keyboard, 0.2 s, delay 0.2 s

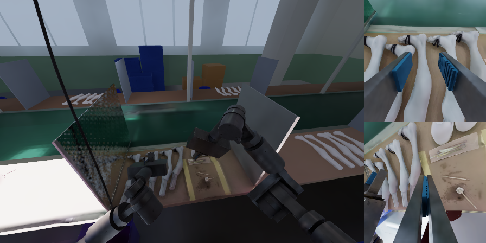R 64 456 379, -30 92 24, 93 34 -11, 0. L -131 519 403, -3 63 78, 99 -7 8, 39. Base. Camera 585, 0 57 82, 100 -1 0

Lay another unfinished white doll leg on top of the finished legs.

L> d11 e1 j1 x1
